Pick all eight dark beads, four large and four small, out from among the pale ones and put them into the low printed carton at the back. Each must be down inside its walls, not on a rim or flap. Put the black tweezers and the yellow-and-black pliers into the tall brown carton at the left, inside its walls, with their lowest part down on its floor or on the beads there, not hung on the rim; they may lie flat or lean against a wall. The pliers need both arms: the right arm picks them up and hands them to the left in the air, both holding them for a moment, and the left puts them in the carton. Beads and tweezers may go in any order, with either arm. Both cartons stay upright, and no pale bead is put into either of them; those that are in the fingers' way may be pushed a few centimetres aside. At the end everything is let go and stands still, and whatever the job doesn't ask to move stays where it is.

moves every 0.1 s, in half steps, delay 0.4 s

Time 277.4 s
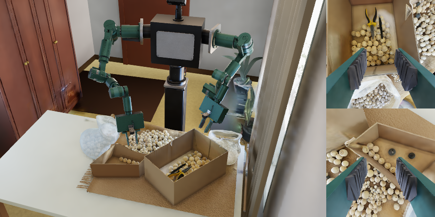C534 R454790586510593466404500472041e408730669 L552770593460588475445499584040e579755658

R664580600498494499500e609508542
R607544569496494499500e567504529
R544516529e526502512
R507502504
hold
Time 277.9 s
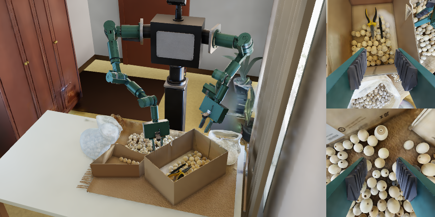C534 R494818607509594468403500474041e433735676 L552770593460588475445499584040e579755658

hold
hold
hold
R500502500500500500466
R498506500500500500466
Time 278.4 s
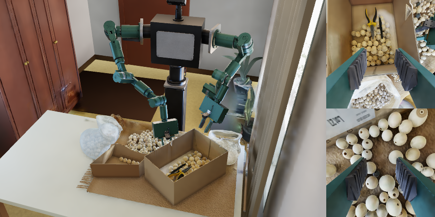C534 R503822613510594467404500473041e441735679 L552770593460588475445499584040e579755658

R498508500500500500475
R498508500500500500486
R500514500
R500518500
R498512500
R500510502
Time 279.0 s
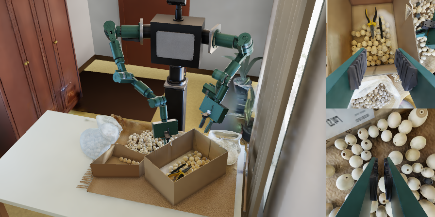C534 R503822613510594466404500473009e441735679 L552770593460588475445499584040e579755658

R500514500
R500514500
R500506500
hold
hold
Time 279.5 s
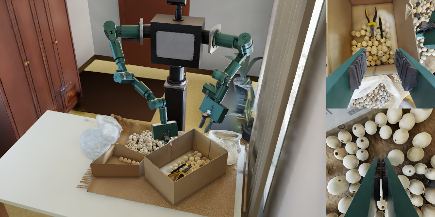C534 R502826613509594466404500473004e442735680 L552770593460588475445499584040e579755658

hold
R500502500500500500521
R500502500500500500521
R500500500500500500513
hold
hold
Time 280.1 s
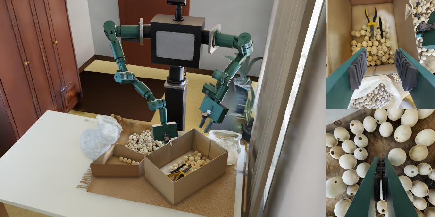C534 R502828613509594467404500473003e443735680 L552770593460588475445499584040e579755658

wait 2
R501502506
R502502510
R500502508
R500502508
R500502508
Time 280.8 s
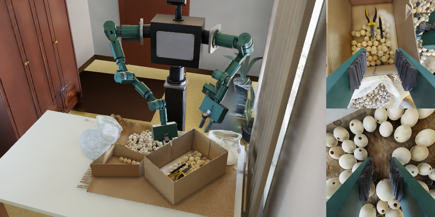C534 R503828613510594466404500473024e443735680 L552770593460588475445499584040e579755658

R502502508
R501502506
R501502504
hold
R500502500
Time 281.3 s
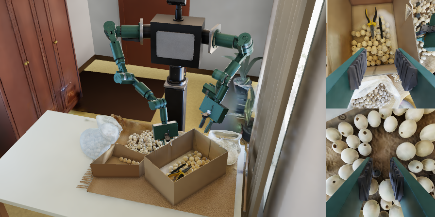C534 R503828615510594466404500472024e442737681 L552770593460588475445499584040e579755658

R502504500
R502506501
R500504500
R500504502
R500504500
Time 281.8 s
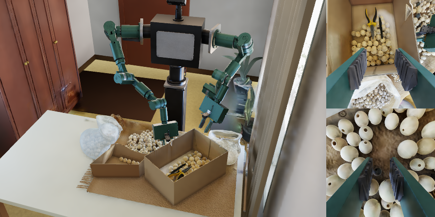C534 R503828616510594467404500472024e442737681 L552770593460588475445499584040e579755658

R500504500
R500506500
R502506500
R502504500
R500504500
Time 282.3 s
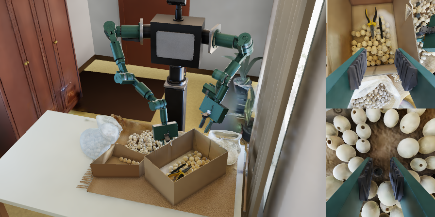C534 R503830616509594466404500473024e443737681 L552770593460588475445499584040e579755658

R500504500
R500504502
hold
hold
hold
